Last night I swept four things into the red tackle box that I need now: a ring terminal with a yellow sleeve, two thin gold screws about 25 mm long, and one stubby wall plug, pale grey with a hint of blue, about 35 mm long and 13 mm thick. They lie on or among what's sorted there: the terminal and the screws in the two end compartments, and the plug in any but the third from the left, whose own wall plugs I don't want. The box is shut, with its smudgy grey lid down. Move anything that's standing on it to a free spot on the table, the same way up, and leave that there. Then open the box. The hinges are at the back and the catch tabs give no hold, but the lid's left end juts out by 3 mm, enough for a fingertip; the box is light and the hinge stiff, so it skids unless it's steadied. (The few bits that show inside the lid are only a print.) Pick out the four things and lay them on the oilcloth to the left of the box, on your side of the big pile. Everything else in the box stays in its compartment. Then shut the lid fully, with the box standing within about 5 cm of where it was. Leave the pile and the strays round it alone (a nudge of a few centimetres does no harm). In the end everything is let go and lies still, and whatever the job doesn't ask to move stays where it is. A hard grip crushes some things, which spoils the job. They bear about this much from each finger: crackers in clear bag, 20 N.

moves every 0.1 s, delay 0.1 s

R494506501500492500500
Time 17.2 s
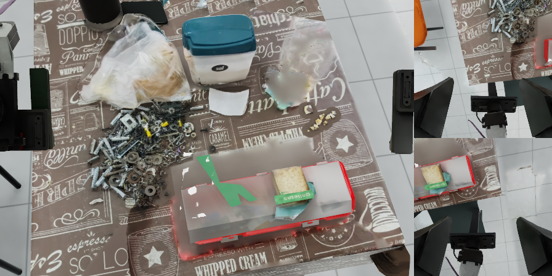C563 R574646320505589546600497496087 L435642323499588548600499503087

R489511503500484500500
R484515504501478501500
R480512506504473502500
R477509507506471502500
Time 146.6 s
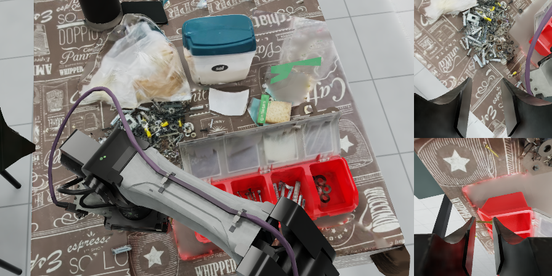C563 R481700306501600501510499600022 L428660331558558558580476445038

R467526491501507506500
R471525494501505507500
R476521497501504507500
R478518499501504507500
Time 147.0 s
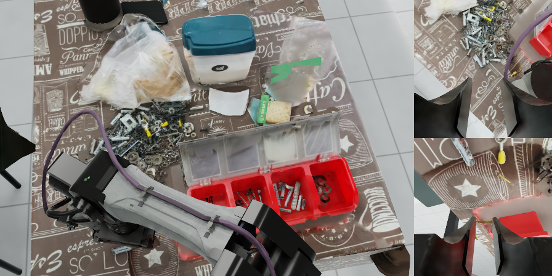C563 R476708302502600501515499599022 L428660331558558558580476445038

R479515499501503506500
R482509499501502506500
R484507498501501505500
R487506499501500505500
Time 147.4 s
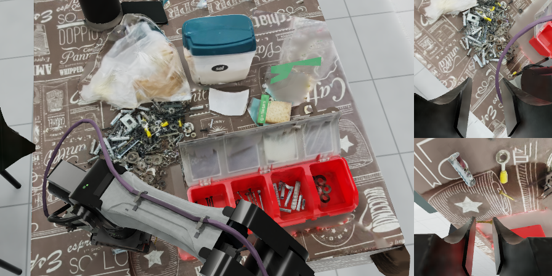C563 R473714302501600502518498598022 L428660331558558558580476445038

R488507499501500505500
R489508499500500504500
R488507500500500504500
R487506500501500505500
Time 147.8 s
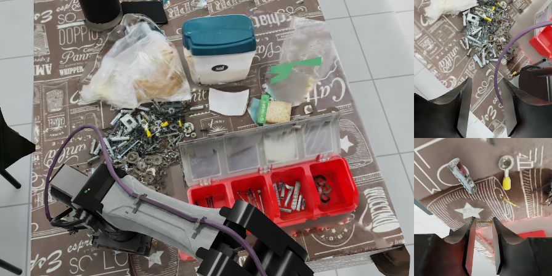C563 R473718302500600502518498598022 L428660331558558558580476445038

R488504500500500505500
R488501499500500504500
R487498500501500505500
R488498500501500504500
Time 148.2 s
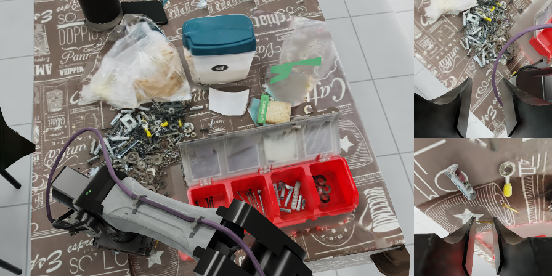C563 R473720302500600502518498598022 L428660331558558558580476445038

R488497500501500505500
R489497500500500504500
R490497500500500504500
R492497500500500503500
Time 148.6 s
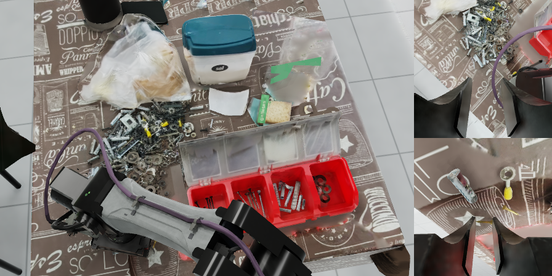C563 R472720302499600502518498598022 L428660331558558558580476445038

R493497501
R494497502
R496497502
R498498501
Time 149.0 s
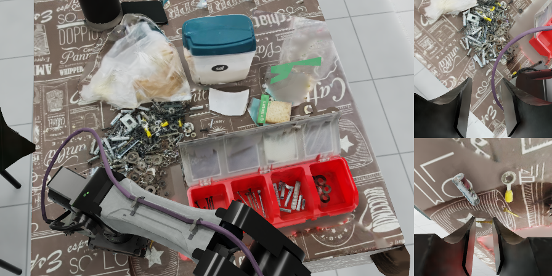C563 R471719301497600502518499598022 L428660331558558558580476445038

hold
hold
hold
R501500500500500500514
R501500500500500500508
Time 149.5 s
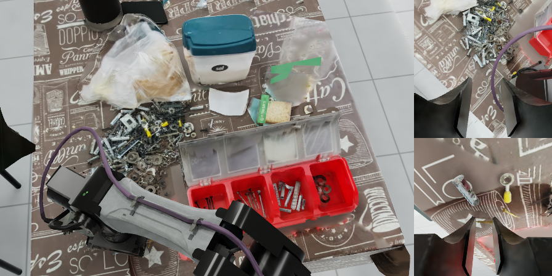C563 R470719302496600502518498598022 L428660331558558558580476445038

R501500500500500500505
hold
hold
hold
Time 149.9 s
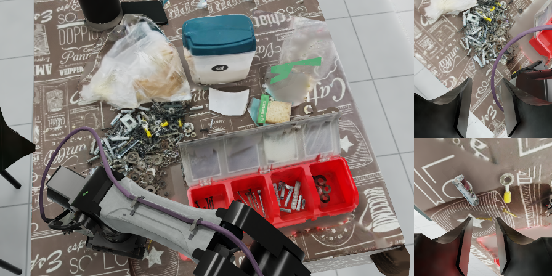C563 R470719302496600502518498598031 L428660331558558558580476445038

hold
R504485502501503500500
R506469504501506501500
R511462509503513503500
R516456513504519505500
R523453517506524506500
R528452519507527507500
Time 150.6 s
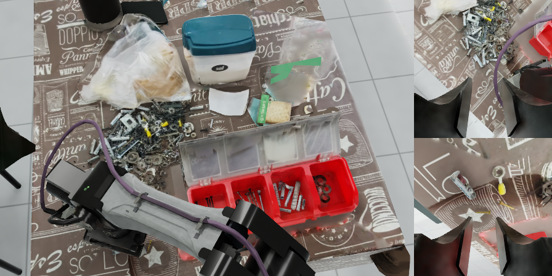C563 R470714303493600504528498596031 L428660331558558558580476445038

R529455519507528506500
R527459519508528506500
R525461521509528506500
R526462521509528506500
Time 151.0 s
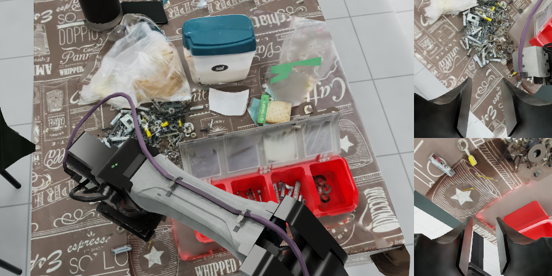C563 R476704307489599509552498585031 L428660331558558558580476445038

R526461523510529507500
R527461524511529507500
R527463525511529507500
R527464526511529507500
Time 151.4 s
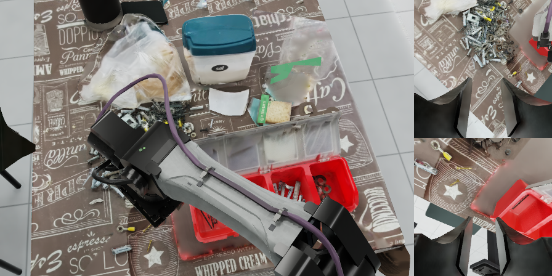C563 R481698311488598515570498571031 L428660331558558558580476445038

R527467528511529507500
R528469529512529506500
R531471533510524504500
R534472537508518503500
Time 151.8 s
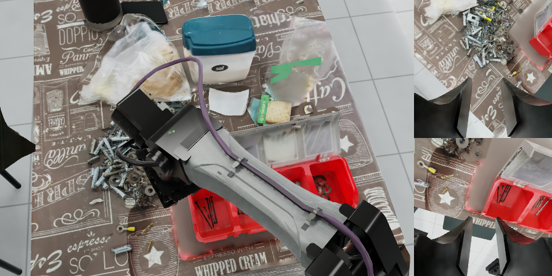C563 R488691318488596524588499548031 L428660331558558558580476445038

R537472540506514501500
R529473531506509501500
R528478528503506499500
R532488525500504497500
